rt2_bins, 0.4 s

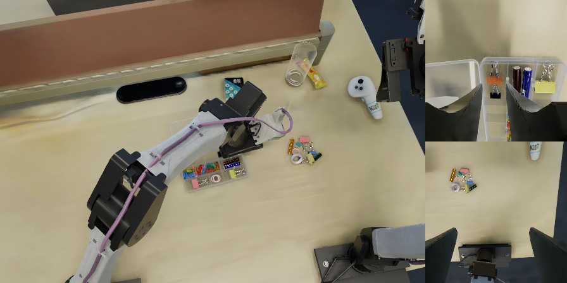R 272 -359 317, 44 -1 -90, -3 -100 0, 87. L 317 -57 36, 11 -31 -94, -99 -9 -8, 28. Camera 3 43 868, 38 -6 -92, -16 -99 0

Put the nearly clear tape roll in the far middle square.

0 128 128 128 128 128 128 0 127 132 141 133 130 138 174
